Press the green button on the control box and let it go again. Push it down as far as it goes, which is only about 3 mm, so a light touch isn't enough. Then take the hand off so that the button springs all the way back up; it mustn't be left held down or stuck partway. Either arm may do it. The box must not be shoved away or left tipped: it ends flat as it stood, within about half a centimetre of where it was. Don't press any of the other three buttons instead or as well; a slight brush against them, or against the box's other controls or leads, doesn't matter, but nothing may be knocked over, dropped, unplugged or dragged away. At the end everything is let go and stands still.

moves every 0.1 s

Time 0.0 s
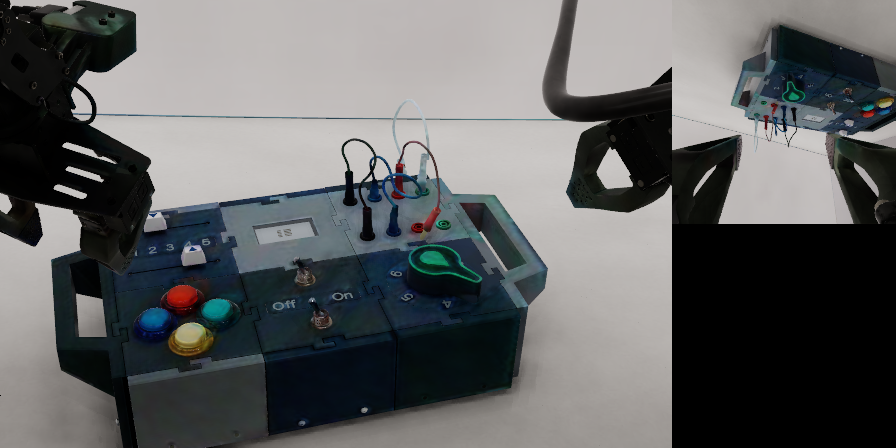C534 R543582376463578550419500441065 L454602383506593537409490539065

L510501503496502501460
L520502505491503503460
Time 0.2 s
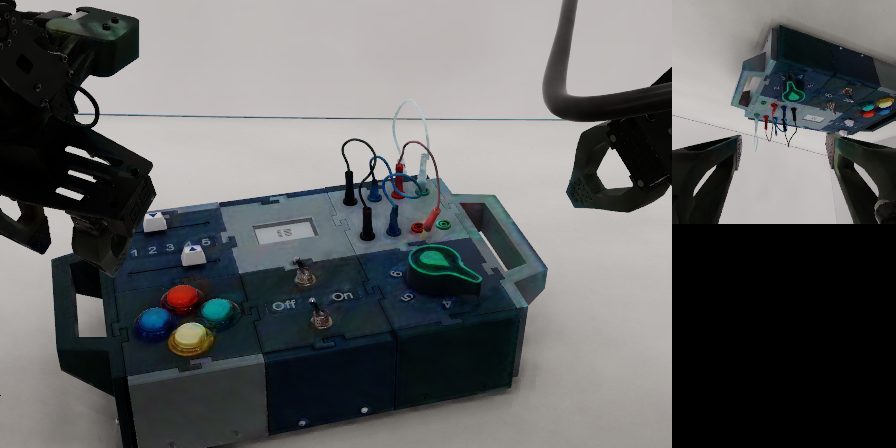C534 R543582376463578550419500441065 L455603383505594534409490540042

L533500510488505504460
L540499513487506503468
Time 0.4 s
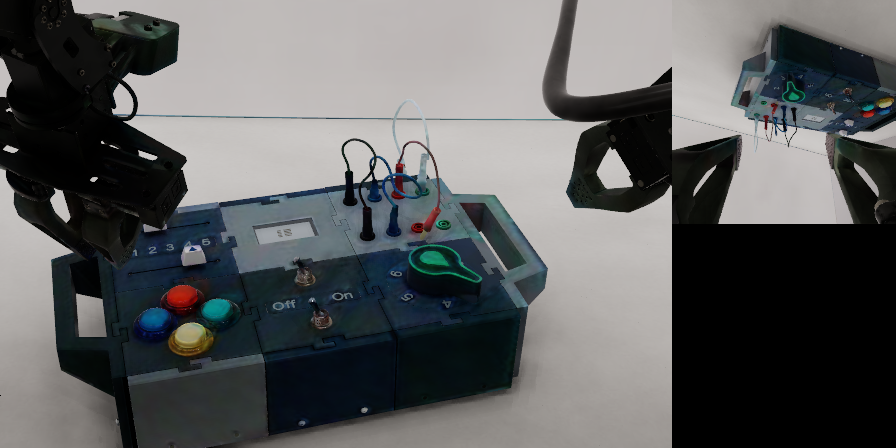C534 R543582376463578550419500441065 L460604385503597525411491544011

L532499511490504502480
L528501510491503502500
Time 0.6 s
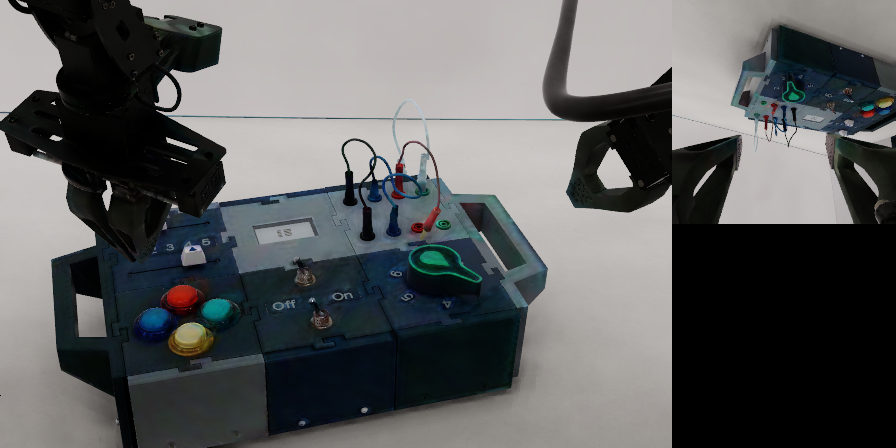C534 R543582376463578550419500441065 L464605386502598518411493546000

L527502510492504501500
L526504508492504501500
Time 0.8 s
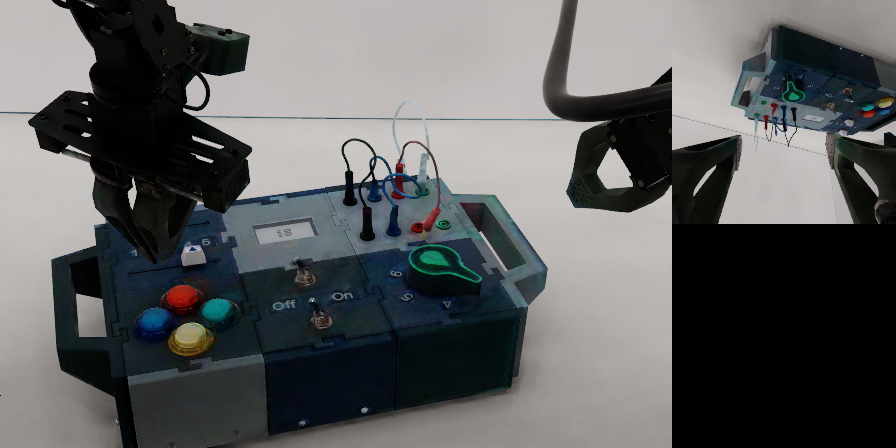C534 R543582376463578550419500441065 L468607388500599512413495548000

L523502507494503501500
L517498506497502500500
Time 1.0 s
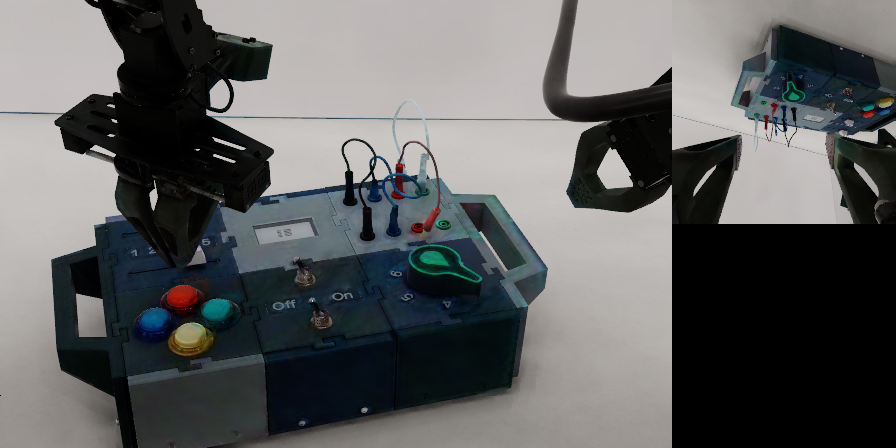C534 R543582376463578550419500441065 L470608388499600507413496549000

L513499504498503500500
L512500504498503499500
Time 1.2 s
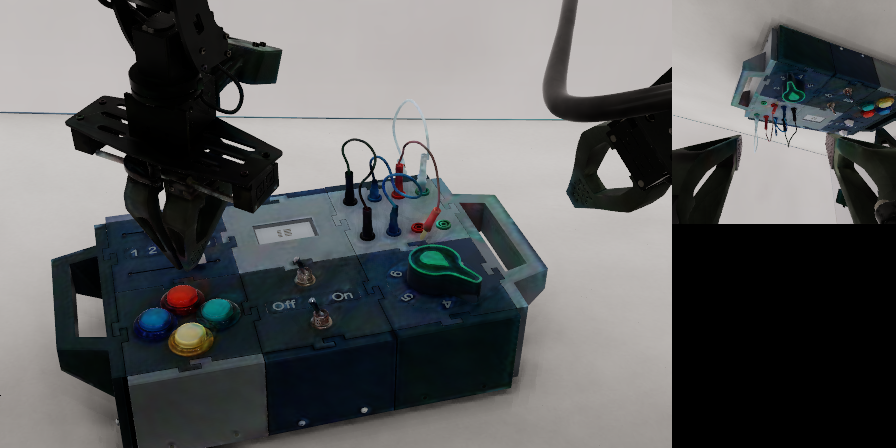C534 R543582376463578550419500441065 L471609389499600505414496550000

L512501504498502499500
L510501504498501499500
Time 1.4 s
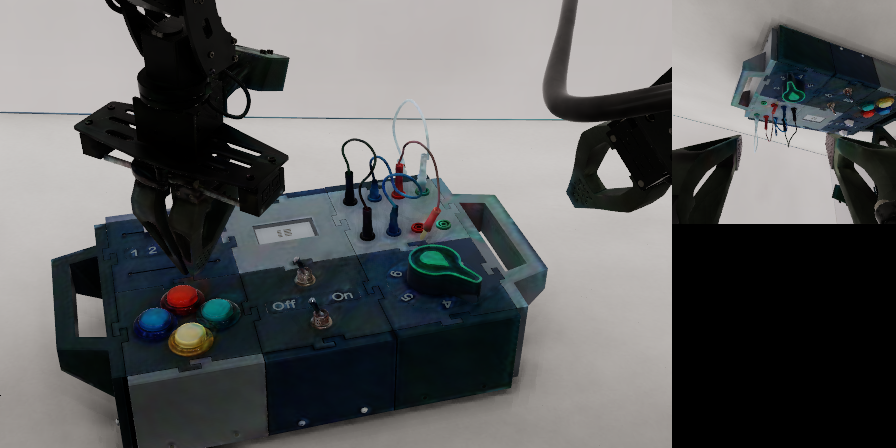C534 R543582376463578550419500441065 L472611389498600503414497551000

L510500504499502499500
L510499504499502500500
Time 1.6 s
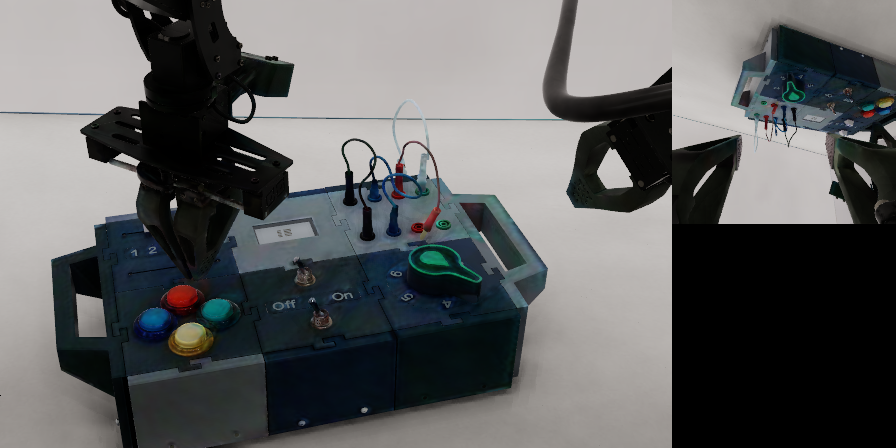C534 R543582376463578550419500441065 L473612389498600501414498552000

L510499504499502500500
L510497504
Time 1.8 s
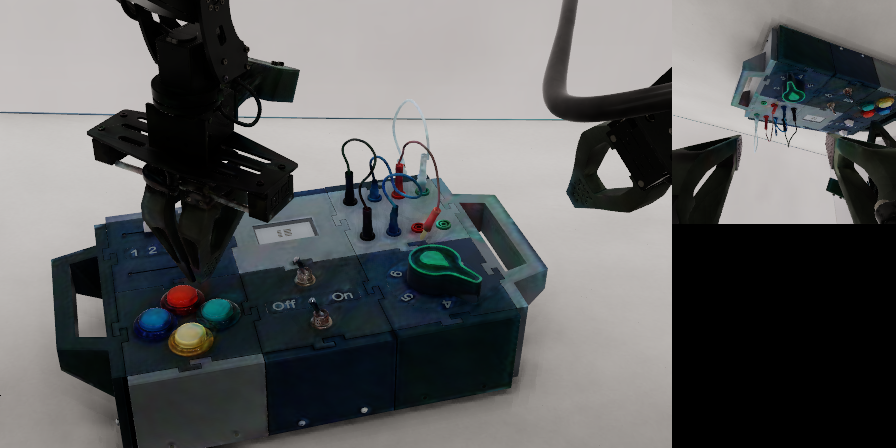C534 R543582376463578550419500441065 L473613389497600499415498552000

L509496503
L508495503
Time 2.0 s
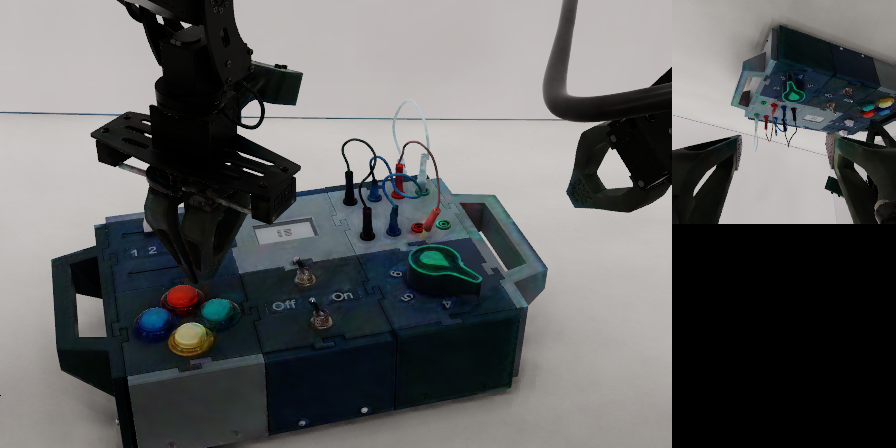C534 R543582376463578550419500441065 L474613389497600499415498552000

L507493503
L507493503
L507494503
L507493503502501498500
L507493503
L507494503
L507493503
L507493503
L507494503
L507493503502501498500
L507493503
L507493503
L506493503
L506494503
L507494503
L506493503
L507494503
L506494504
L507493503
L506493503
L507494503
L507493504
L507494503
L507501500
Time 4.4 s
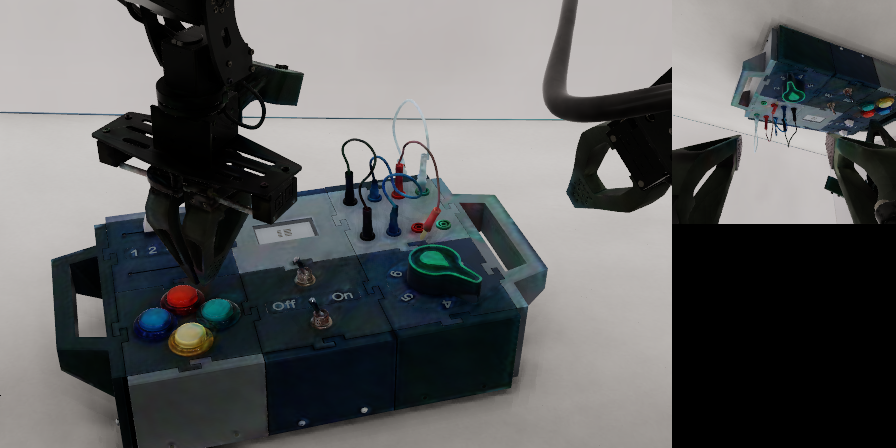C534 R543582376463578550419500441065 L474613390497600499415498553000

L509508498
L508514497
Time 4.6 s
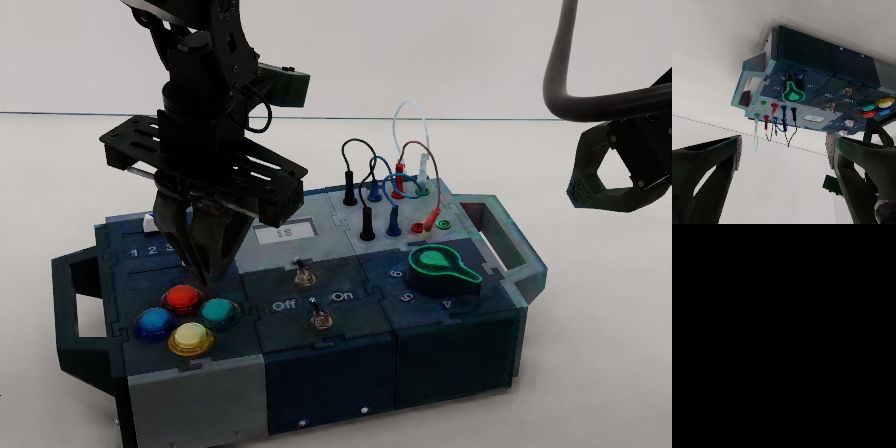C534 R543582376463578550419500441065 L475615390498600500415498553000

L504516496
L502514496
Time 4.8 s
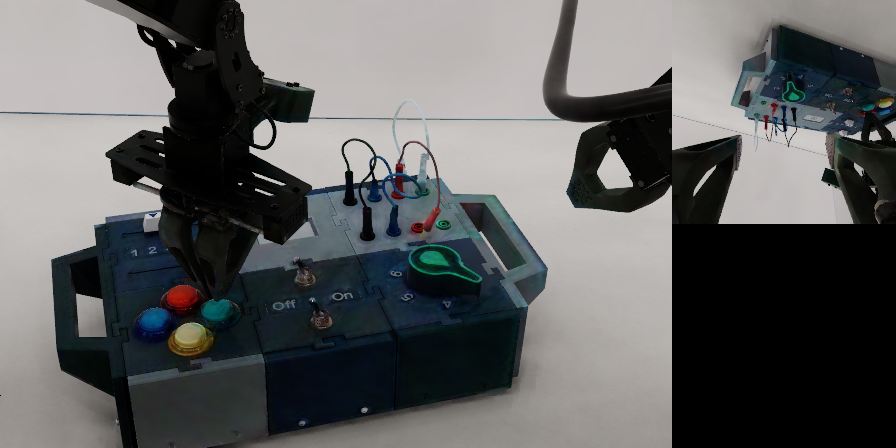C534 R543582376463578550419500441065 L476618390498600500416498554000

L500512495
L499509495
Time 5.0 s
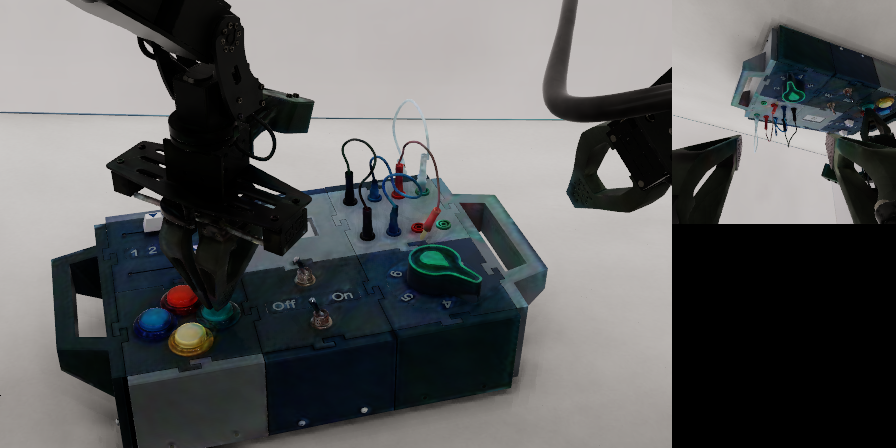C534 R543582376463578550419500441065 L476620389498600500416498554000

L499508494
L499507493
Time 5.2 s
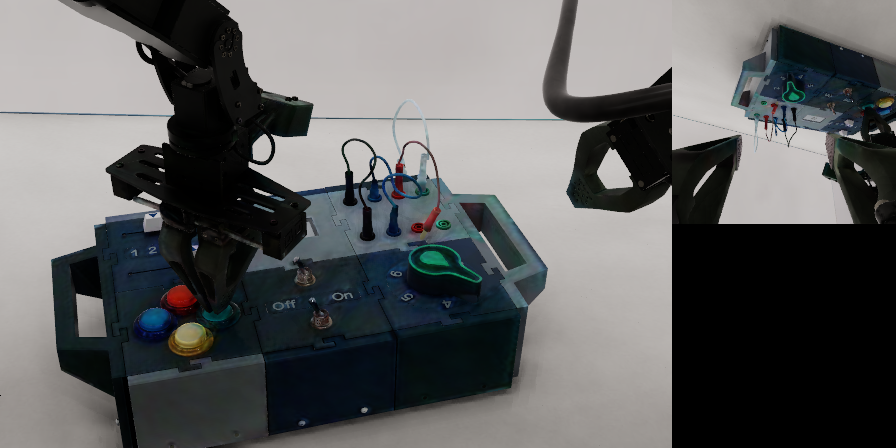C534 R543582376463578550419500441065 L476620389499600501416498554000

L499508493
L498511492
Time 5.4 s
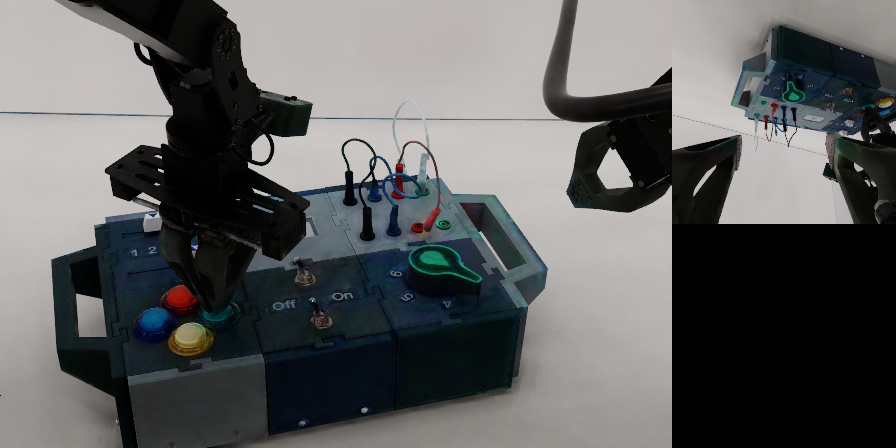C534 R543582376463578550419500441065 L476620389499600502416498554000

L498511493
L498511493
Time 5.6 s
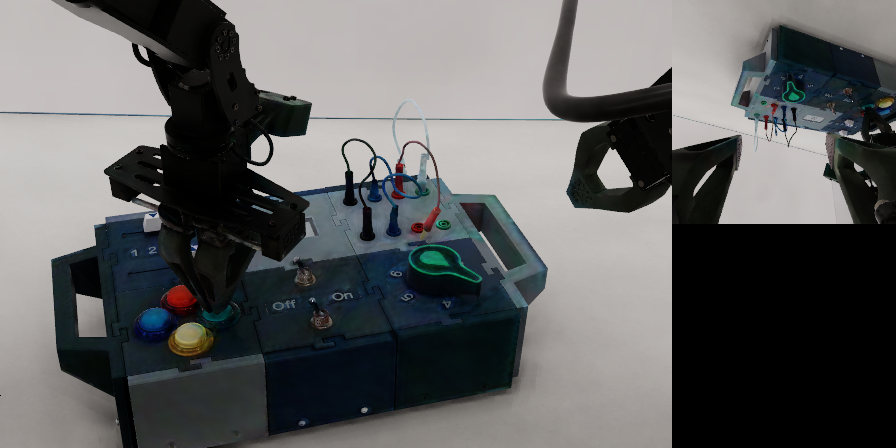C534 R543582376463578550419500441065 L476620389500600502416498554000

L498511493
L498511492
L498511493
L498511492
L497511492
L498510493
L498511493
L498511492
L498510493
L498511492
L498511493
L498511492
L498511493
L498497492
L498483492
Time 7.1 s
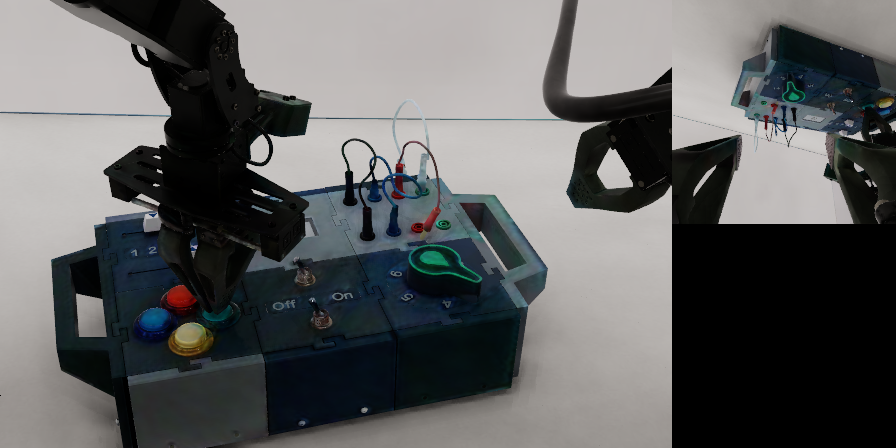C534 R543582376463578550419500441065 L475620389499600501416498554000

L496466490498500501540
L498451493500500500540
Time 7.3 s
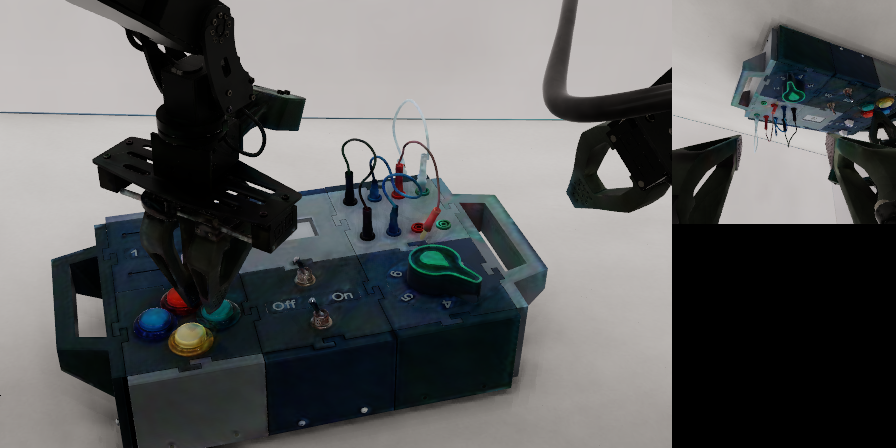C534 R543582376463578550419500441065 L474615386497600498416498554020

L498446492501500498540
L495448487502500498534
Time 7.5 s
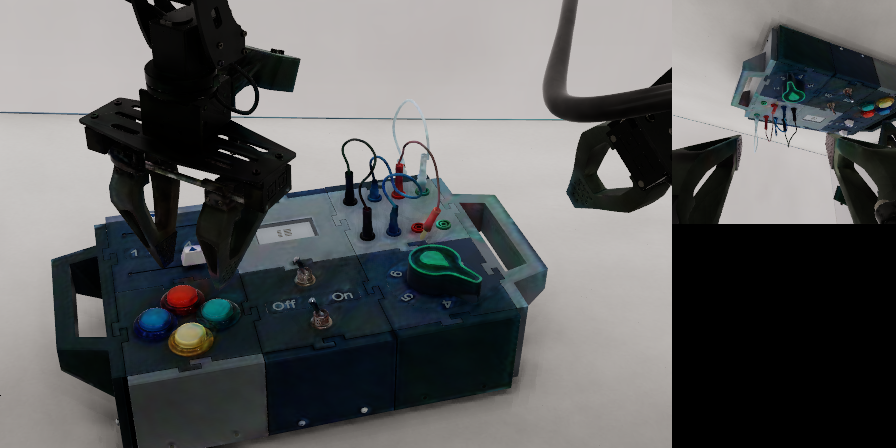C534 R543582376463578550419500441065 L473606384497600498415499553049

L493457485502500498521
L492466485502500499509
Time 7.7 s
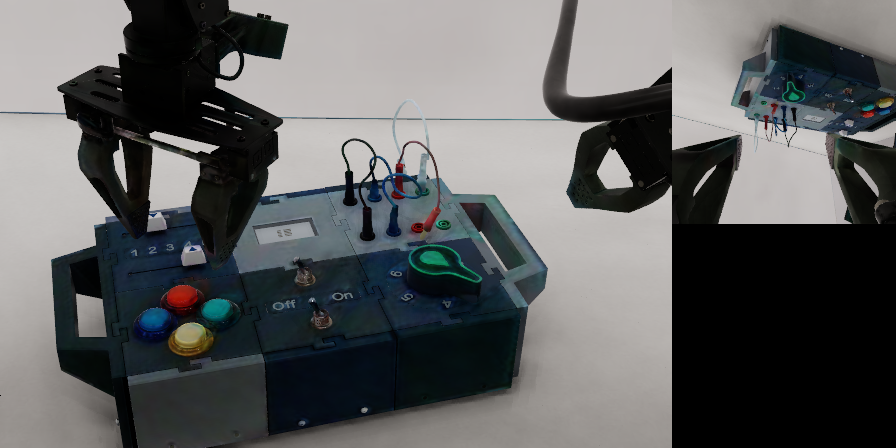C534 R543582376463578550419500441065 L471599382498600499415499553063

L496480490
L499490494
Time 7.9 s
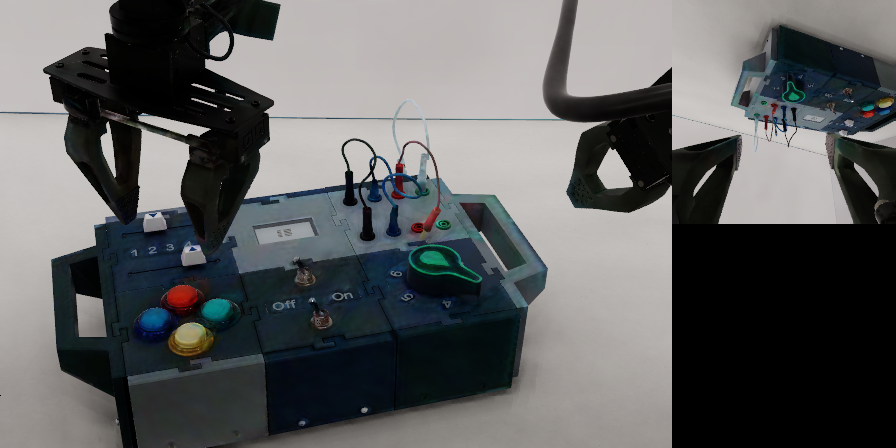C534 R543582376463578550419500441065 L470596381498600500415498553064

L500496497
L500497498
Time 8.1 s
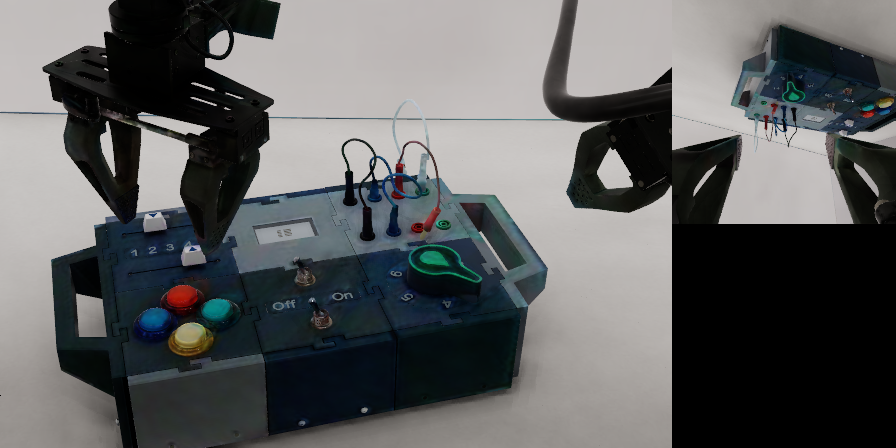C534 R543582376463578550419500441065 L470596381498600500415498553064

L500498498
L500498498
L500498498
L501497498
L500498498
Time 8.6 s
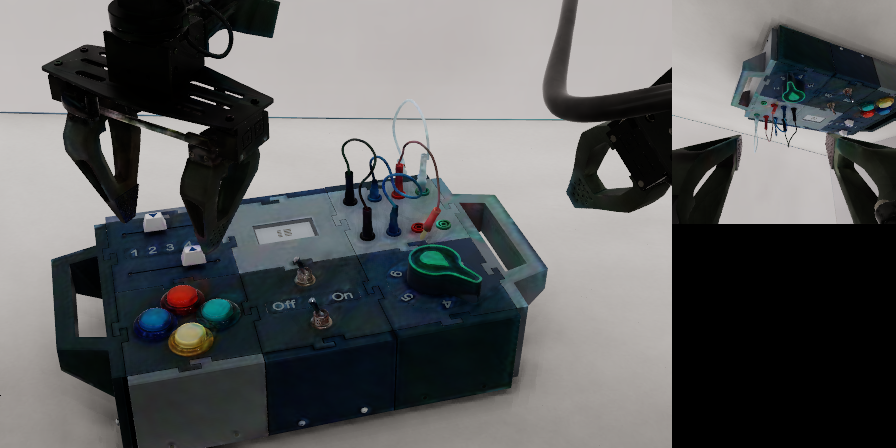C534 R543582376463578550419500441065 L470596380498600500415498553064

L501498499
L501498499
L500499499
L501498499
L501498499
L500498499
L501498499
L501499499
L501498499
L500498499
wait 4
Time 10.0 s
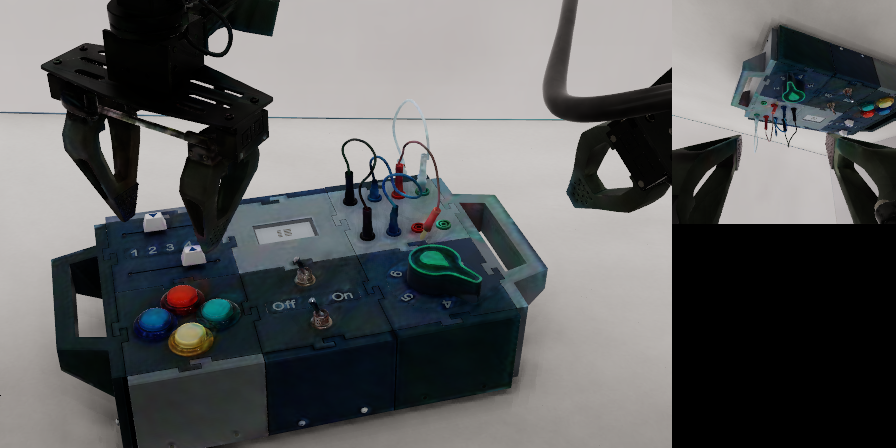C534 R543582376463578550419500441065 L470596380498600500415498553064

hold
hold
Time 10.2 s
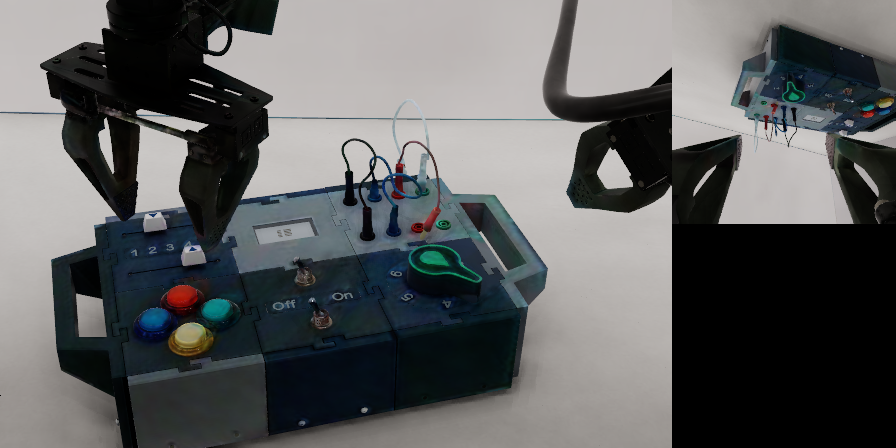C534 R543582376463578550419500441065 L470595380498600500415498553064

done
